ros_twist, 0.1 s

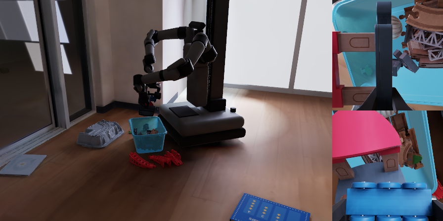R 351 -15 325, 9 9 -99, -90 43 -5, 66. L 406 41 280, -25 -35 -90, 33 84 -42, 11. Base. Camera 891 1772 908, -32 -88 -34, -94 34 0

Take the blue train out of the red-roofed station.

right_twist: {linear: {x: -0.009, y: -0.071, z: -0.010}, angular: {x: 0.09, y: 0.07, z: -1.00}}
right_gripper: {position: 0.025}
left_twist: {linear: {x: 0.029, y: 0.011, z: -0.006}, angular: {x: -0.26, y: -0.05, z: 0.55}}
left_gripper: {position: 0.000}
cmd_vel: {linear: {x: 0.000, y: 0.000}, angular: {z: 0.00}}
